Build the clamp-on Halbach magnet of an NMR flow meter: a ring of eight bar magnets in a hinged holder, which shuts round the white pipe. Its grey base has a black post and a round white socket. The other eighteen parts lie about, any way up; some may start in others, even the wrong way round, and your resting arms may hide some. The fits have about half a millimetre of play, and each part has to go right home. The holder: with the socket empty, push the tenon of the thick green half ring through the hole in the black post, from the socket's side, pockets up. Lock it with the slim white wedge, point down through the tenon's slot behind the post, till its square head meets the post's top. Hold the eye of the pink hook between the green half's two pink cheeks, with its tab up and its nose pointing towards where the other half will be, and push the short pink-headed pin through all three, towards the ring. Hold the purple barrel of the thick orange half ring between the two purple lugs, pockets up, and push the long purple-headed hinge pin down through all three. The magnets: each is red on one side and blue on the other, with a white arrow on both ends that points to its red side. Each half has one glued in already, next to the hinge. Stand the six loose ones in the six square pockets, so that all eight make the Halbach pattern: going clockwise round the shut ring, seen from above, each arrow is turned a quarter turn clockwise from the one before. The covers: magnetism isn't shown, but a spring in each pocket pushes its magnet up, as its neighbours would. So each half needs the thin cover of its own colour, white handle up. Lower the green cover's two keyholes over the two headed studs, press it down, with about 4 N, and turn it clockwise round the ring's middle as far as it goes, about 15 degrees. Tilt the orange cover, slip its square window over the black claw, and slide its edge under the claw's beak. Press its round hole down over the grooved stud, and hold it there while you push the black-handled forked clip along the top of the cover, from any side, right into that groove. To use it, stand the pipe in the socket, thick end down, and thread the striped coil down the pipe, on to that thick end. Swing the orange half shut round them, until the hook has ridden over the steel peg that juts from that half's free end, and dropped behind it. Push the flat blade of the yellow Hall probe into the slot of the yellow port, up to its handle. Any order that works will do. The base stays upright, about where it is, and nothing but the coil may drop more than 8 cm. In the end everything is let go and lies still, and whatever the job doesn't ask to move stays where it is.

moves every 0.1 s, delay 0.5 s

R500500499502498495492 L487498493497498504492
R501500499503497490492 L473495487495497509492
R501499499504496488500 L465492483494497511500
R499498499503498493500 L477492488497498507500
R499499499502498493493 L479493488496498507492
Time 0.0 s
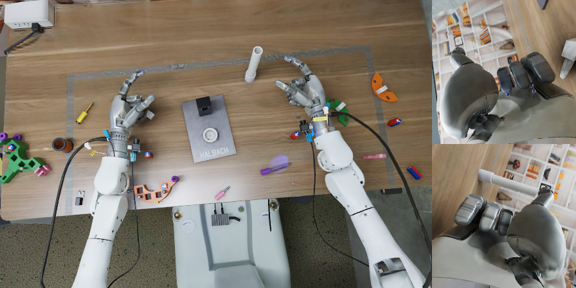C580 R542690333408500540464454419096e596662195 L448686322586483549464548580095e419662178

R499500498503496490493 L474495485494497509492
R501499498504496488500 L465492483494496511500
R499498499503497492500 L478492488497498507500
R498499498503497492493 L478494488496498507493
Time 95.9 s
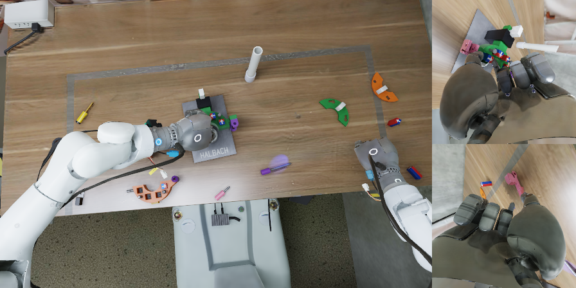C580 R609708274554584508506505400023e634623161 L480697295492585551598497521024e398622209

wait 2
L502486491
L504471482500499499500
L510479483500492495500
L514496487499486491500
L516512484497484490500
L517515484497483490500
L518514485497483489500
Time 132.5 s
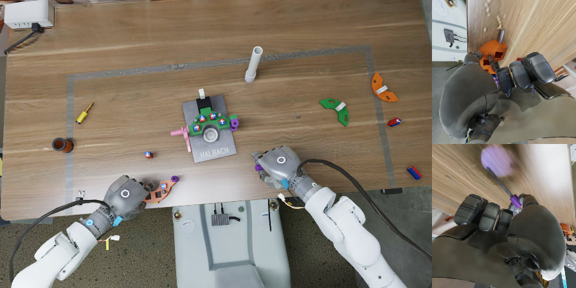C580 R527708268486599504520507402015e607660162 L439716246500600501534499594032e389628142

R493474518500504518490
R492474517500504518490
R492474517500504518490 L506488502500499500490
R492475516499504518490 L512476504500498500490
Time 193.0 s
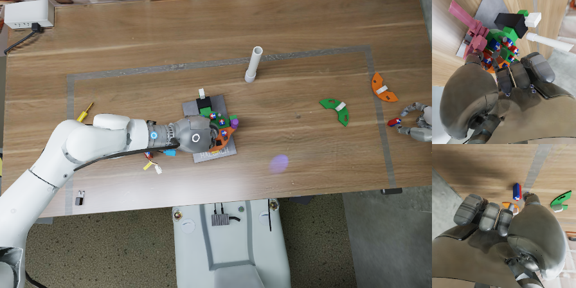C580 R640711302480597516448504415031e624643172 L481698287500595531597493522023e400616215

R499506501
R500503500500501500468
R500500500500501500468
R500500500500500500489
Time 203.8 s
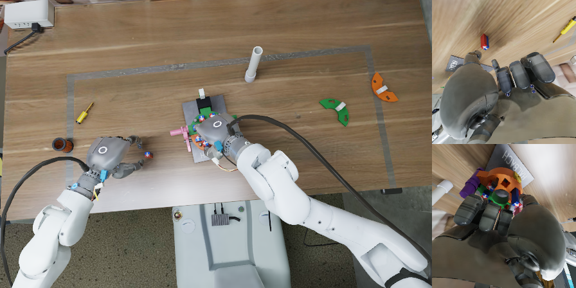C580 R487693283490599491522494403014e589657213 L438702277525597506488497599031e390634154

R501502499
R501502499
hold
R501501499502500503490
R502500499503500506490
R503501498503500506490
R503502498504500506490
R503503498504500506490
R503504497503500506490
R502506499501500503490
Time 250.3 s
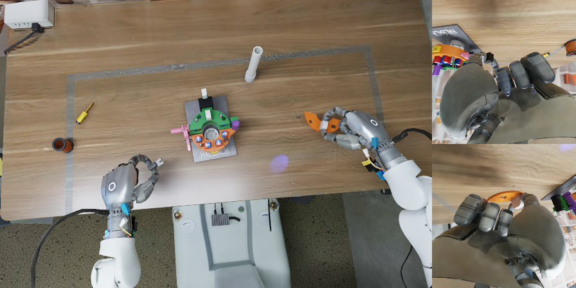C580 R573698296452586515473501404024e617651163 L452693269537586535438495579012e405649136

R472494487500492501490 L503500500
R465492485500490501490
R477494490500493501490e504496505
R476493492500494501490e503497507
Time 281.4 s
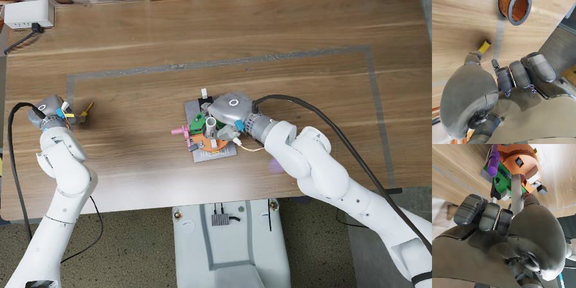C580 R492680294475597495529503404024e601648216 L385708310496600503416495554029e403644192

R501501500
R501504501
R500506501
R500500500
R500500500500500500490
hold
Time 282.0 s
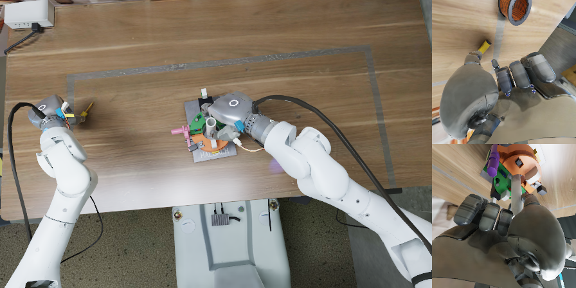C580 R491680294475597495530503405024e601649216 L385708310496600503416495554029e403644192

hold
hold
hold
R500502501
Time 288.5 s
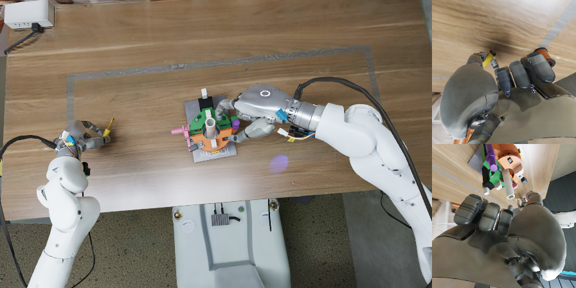C580 R502664287453585478548504412044e612644210 L409711293537593506419529551012e403651174

R503527471497493509500 L525490483503498487491
R502519481497496505500 L514493489502499492491
R496523489495496502500 L515493489502499492491
R490528491495494501500 L522490486503499488491
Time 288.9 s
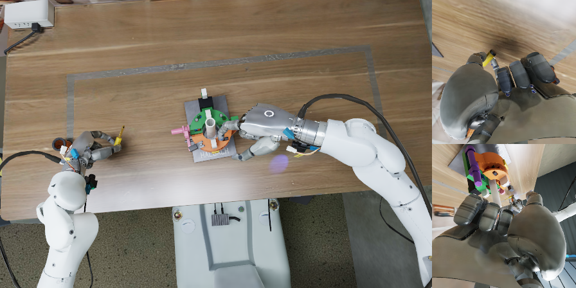C580 R504672275444577470557510418044e613647203 L421708285555583509426544551012e406654164

R488534489494494500500 L526491483502499487491
R494521494496497499500 L523491482502498488491
R499508499 L526490482503498487491
L525492482502498487491
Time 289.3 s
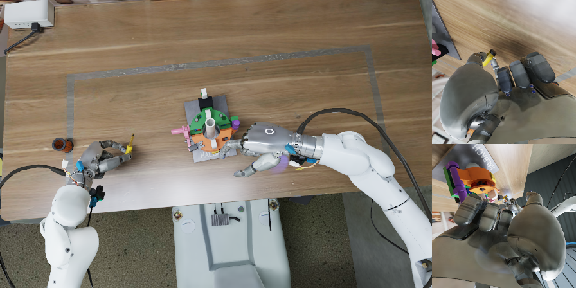C580 R504679267440571463562512423044e611650201 L429706279566574512431553550012e410658156

L523492482502498487491
R500502499 L525490482503498487491
R500502499 L524492482502499488491
L524493482502499488491
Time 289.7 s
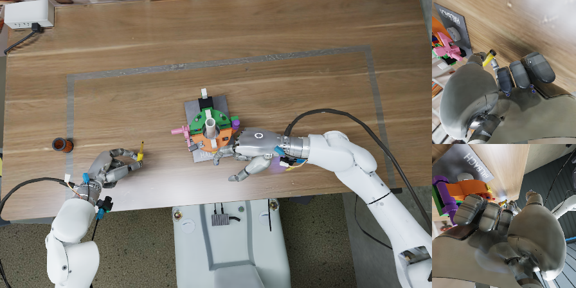C580 R501687265442568456566508425044e606653203 L441703271579559514443564551012e416661147

L526492482502498487491
L525493482502498487491
L526494483500498487491
L527495484499498487491
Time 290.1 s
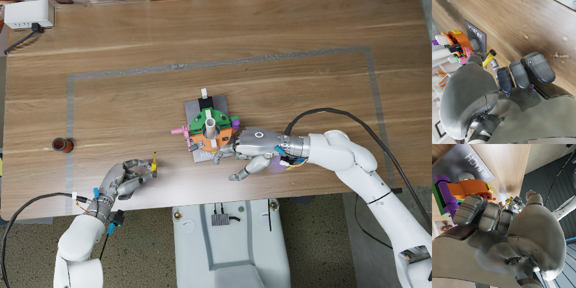C580 R501688265442569456566508425044e606653204 L451701264588544517454573551012e426663138

L528495485499498488491
L531496487497499488491
L534497488494499487491e514499494
L531498491494499489491
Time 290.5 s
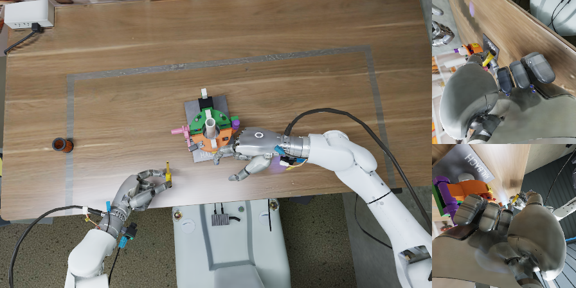C580 R501688265442568456566508425044e606653204 L462698256595526519467580551012e435663129

L531503496490499491491
L534505502486500492491
L534504509484501493491
L530504514483501495491
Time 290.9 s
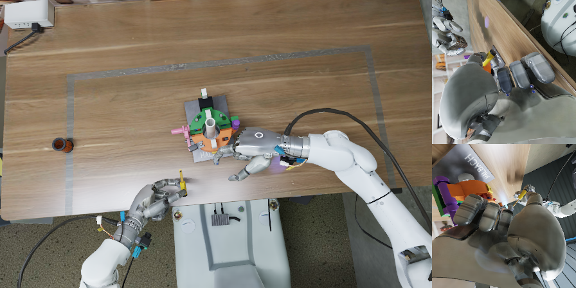C580 R501688265442569456566508425044e606653204 L474697251597510521482587546012e442663126

L517500512490501498491
L515501512494501497491
L507502508495501499491
L510504508491501499491e439496527
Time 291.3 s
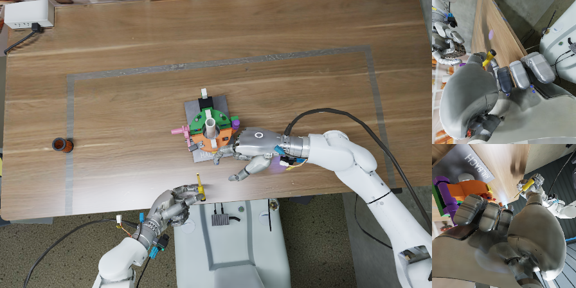C580 R501688265442569456566508425044e606653204 L486701249598503520491596527012e446665131

L505508509489500502491e433493534
L500510509489499503491e447494533
L497509511490499503491e461495532
L494509513493500503491e473496529
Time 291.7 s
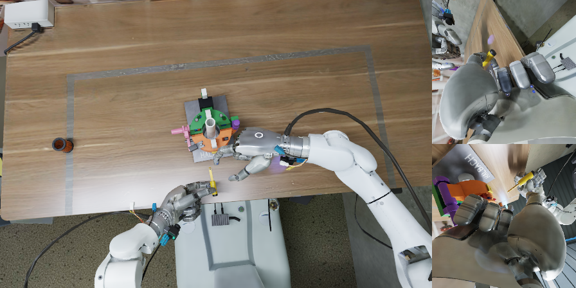C580 R501688265442569456566508425044e606653204 L495701252598499518498599516012e444669142

L492508515497500503491
L497504512
L500502509499500500491e488496512
L501502509e484495513
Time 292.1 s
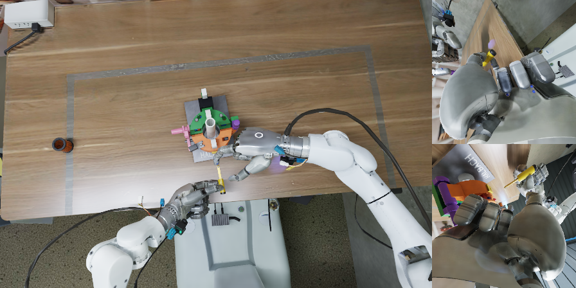C580 R501688265442569456566508425044e606653204 L498702253598500518499600506012e433668149

L497505509498500501491
L499503506
L499500504e494498505
L499499502e493497501
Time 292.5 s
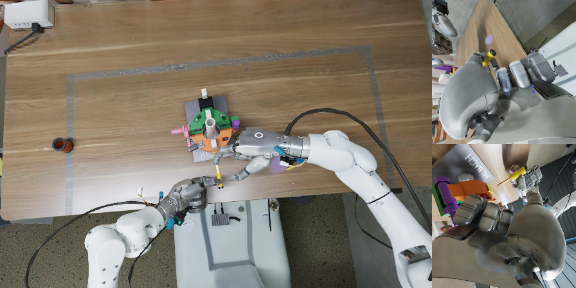C580 R501688265442569456566508425044e606653204 L497704258598502517498600502012e428667156

L498500502
L498500502
L499499502
L499500502
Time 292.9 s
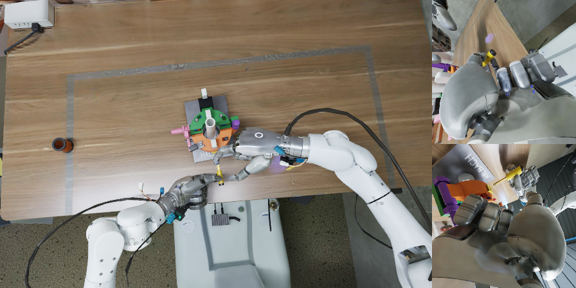C580 R501688265442569456566508425044e606653204 L497706259598502517498600500012e425666159

hold
hold
hold
hold
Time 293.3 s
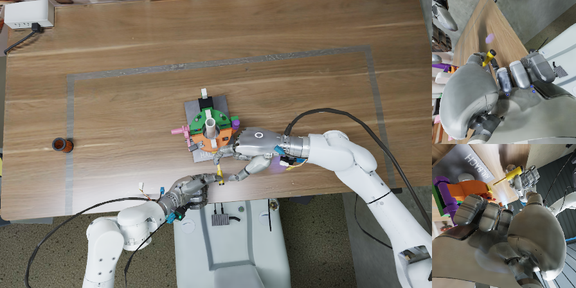C580 R501688265442569456566508425044e606653204 L497706260598503517497600500012e424666159

L499499503501499500491
L498499506
L498500506501498499491e486493501
L499500505e481491502
L499504502
L500502501
L499500501e486492504
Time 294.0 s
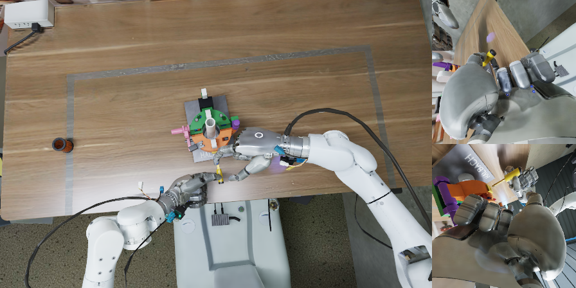C580 R501688265442569456566508425044e606653204 L496705261598503518497600501012e422665160

L499499501e482490504
L499501500
L501501500
L502501501
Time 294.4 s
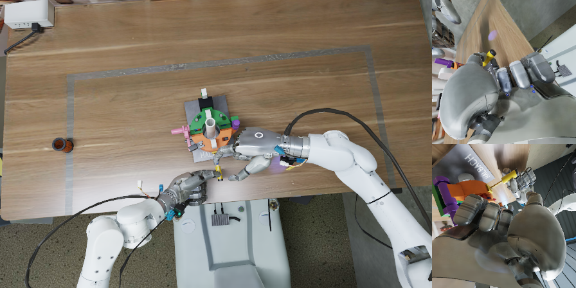C580 R501688265442569456566508425045e606653204 L496706263598502520498600502012e418663161

L501501501e490494504
L499501501e488492504
L498502500
L499500500
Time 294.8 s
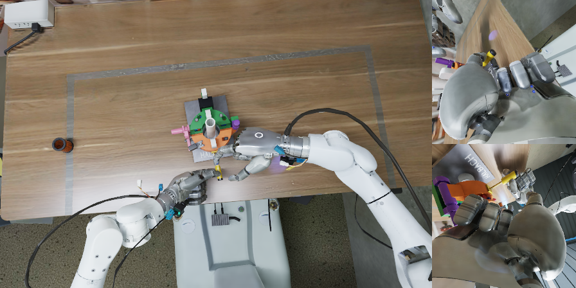C580 R501688265442569456566508425045e606653204 L496705263598502520498600502012e414661162

hold
L500499501
L500499502
L499500503e494496505
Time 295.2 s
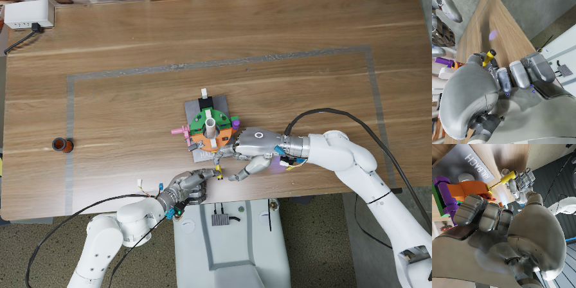C580 R501688265442569456566508425045e606653204 L496705263598502520498600502012e412659163

L499501504e493495506
L499501505
L499500503
hold
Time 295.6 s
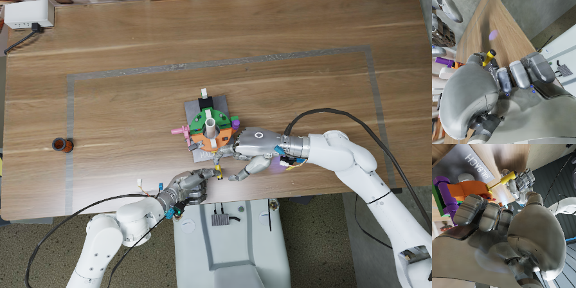C580 R501688265442569456566508425045e606653204 L496705264598502520498600502012e411659164

hold
hold
L499500502
L499500503
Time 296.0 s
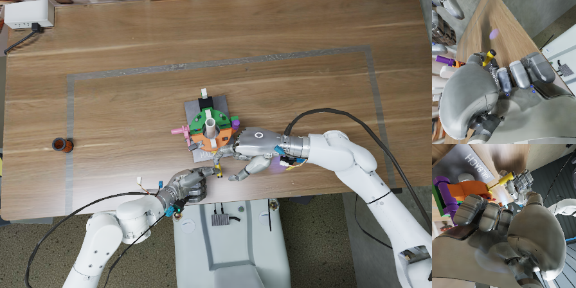C580 R501688265442569456566508425045e606653204 L495705265598502520498600502012e410658165

L499500505
L498500505
L498499505
L499499506
L499500506
L500500506
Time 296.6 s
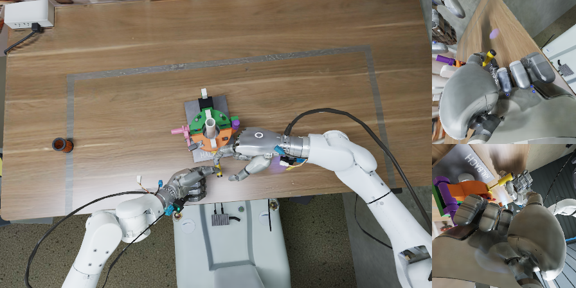C580 R501688265442569456566508425045e606653204 L495705266598502520498600502012e410658166

L499500506e496497506
L499500506e496496506
L499501505
L498500506
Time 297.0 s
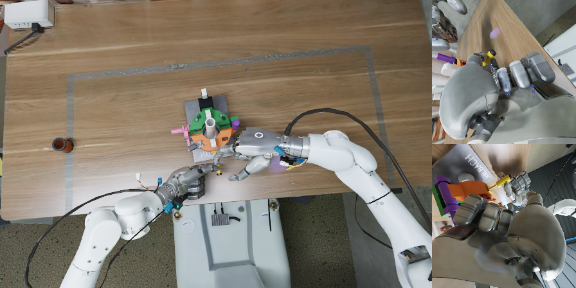C580 R501688265442569456566508425045e606653204 L495705268598502519498600501012e410658168

L500500500
L500500500
hold
hold
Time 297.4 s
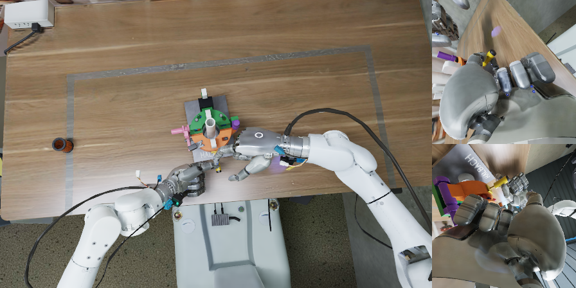C580 R501688265442569456566508425045e606653204 L495705269598502519498600501012e409657169

hold
hold
L499499500
L499499502
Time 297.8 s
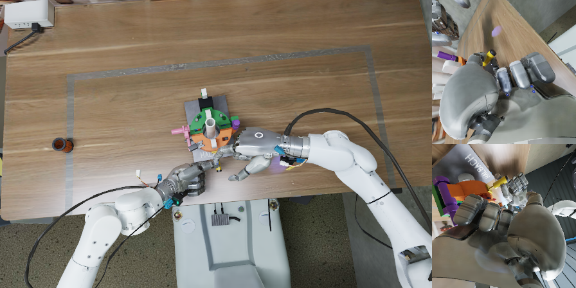C580 R501688265442569456566508425045e606653204 L495705269598501519498600501012e409657170

L499499504
L498499505
L498499506
L498499507
L499499508
L499499508
L498499508e497496508
L500500500
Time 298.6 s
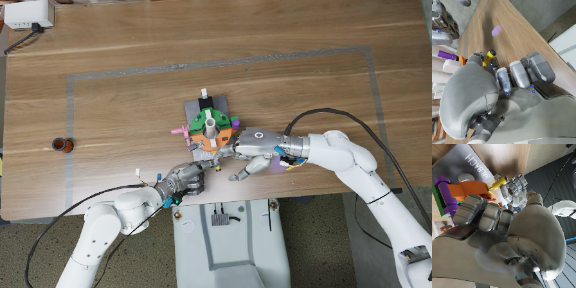C580 R501688265442569456566508425045e606653204 L494705270598502519498600501012e409657171

L500500500
hold
hold
hold
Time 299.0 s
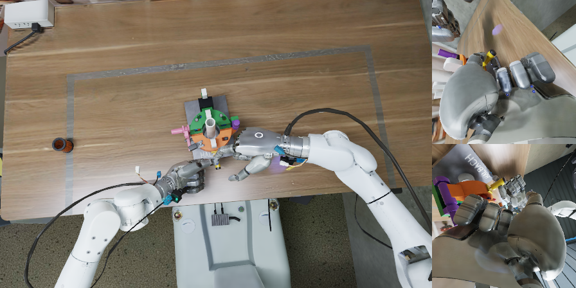C580 R501688265442569456566508425045e606653204 L494705272598502519498600501012e409657172

hold
L499499500499501500491
L499499502
L499499503
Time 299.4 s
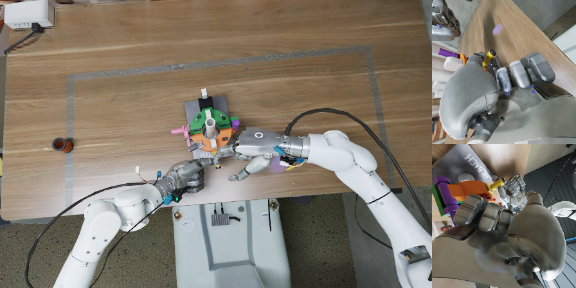C580 R501688265442569456566508425045e606653204 L494705272598502520498600501012e408656172

L500499504
L499499504
L499499504
L500500500
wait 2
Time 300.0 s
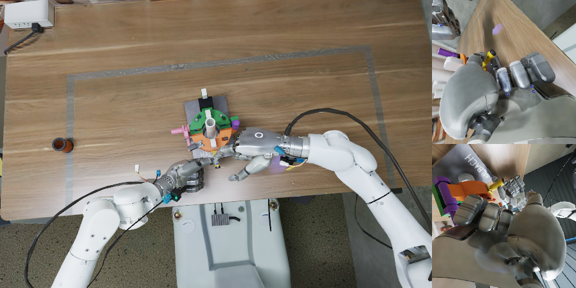C580 R501688265442569456566508425045e606653204 L494705272598502519498600501012e408656173

hold
hold
L500500500500500500528
L500500500500501500528
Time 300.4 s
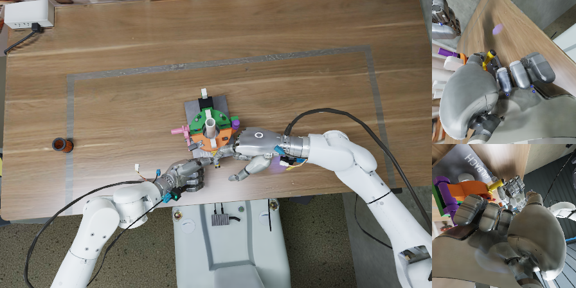C580 R501688265442569456566508425045e606653204 L494705272598502519498600501012e408656174

L500500500500501500520
hold
hold
hold
hold
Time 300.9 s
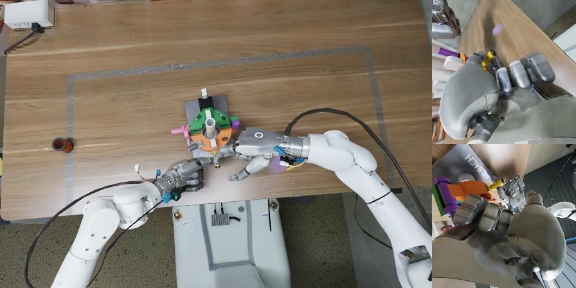C580 R501688265442569456566508425045e606653204 L494705272598502519498600501023e408656173

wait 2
L502501493
L504501488
L504501488
L503500491
L502500492
L502500492
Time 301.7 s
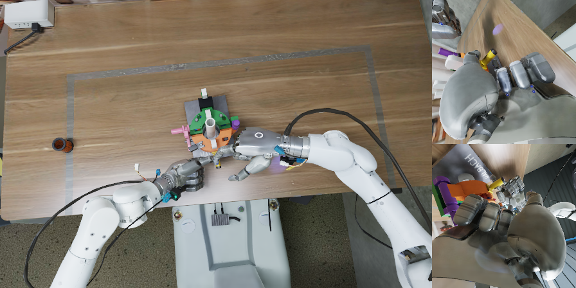C580 R501688265442569456566508425045e606653204 L494705272598502518498600501035e408656173

L502500492
L501499494
L501499495500499500484
L501499496500499500484
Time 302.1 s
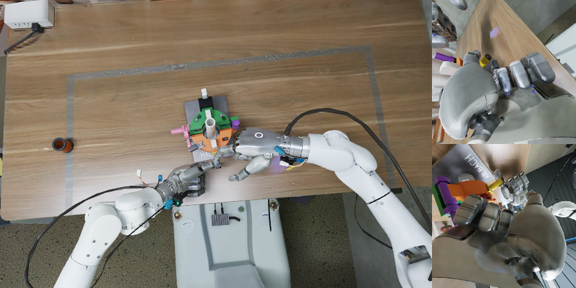C580 R501688265442569456566508425045e606653204 L496706267598502518498600500035e408656170

L502499496500500500472
L501499497500500500481
hold
hold
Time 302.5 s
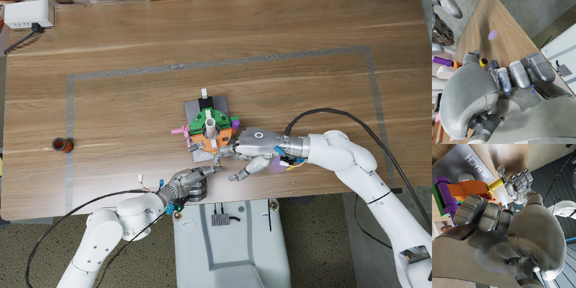C580 R501688265442569456566508425045e606653204 L496706265598502518498600500029e407656168

hold
hold
hold
hold
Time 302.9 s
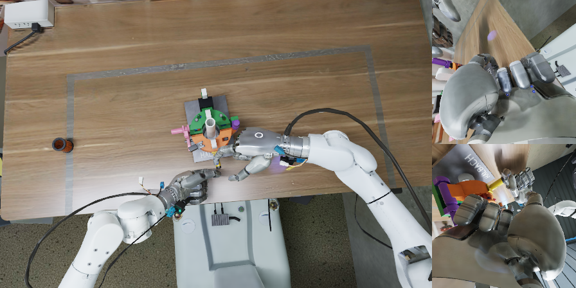C580 R501688265442569456566508425045e606653204 L496706263598502518498600500000e407656167

hold
L500500503
L499500504
L499500506
L500500505
L501500505
L501500505
L501500505
L500500505
